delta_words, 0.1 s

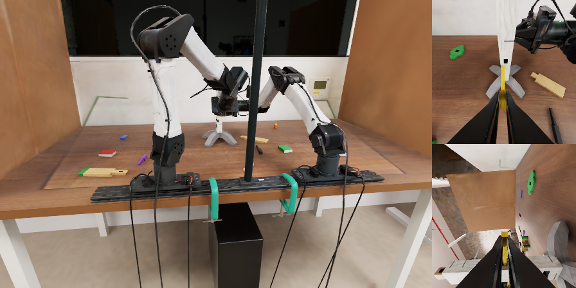R 13 230 1122, -99 0 -12, 1 100 -6, 9. L 24 222 944, -13 59 80, 99 1 16, 11. Camera 378, 0 36 93, 100 0 0

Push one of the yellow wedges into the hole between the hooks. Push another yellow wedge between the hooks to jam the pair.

R right 11 down 10 away 28 tipnear 1 cw 5 tipright 1 close 9 L left 3 down 6 near 16 tipnear 1 tipleft 2 close 11
